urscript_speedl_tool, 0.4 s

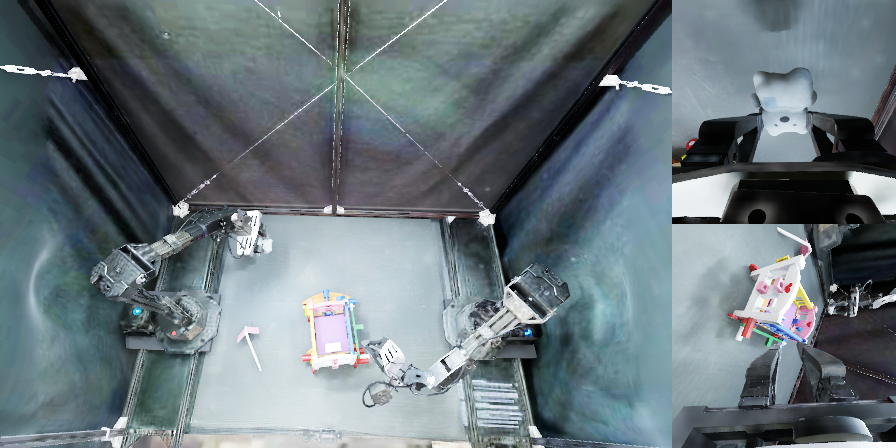R 113 1043 167, -64 63 43, -43 -76 49, 22. L -212 1098 500, 28 96 1, 9 -4 99, 40. Camera 1215, 2 88 47, 100 -2 0

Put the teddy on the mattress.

speedl(in_tool([0.000, 0.000, 0.000, 0.00, 0.00, 0.00]), a=5) # right
rq_move(161) # right
speedl(in_tool([-0.178, -0.153, 0.004, 0.26, -0.03, 0.83]), a=5) # left
rq_move(255) # left
